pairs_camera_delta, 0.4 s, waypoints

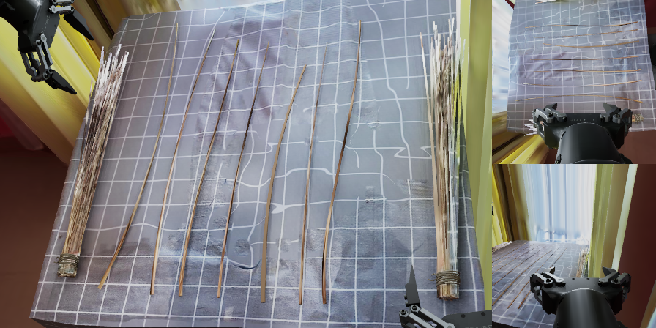R 244 109 709, 6 -67 74, 96 -16 -23, 102. L -248 -151 950, 46 45 77, -14 89 -44, 101. Camera 869, -26 -53 -80

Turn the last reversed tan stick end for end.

done
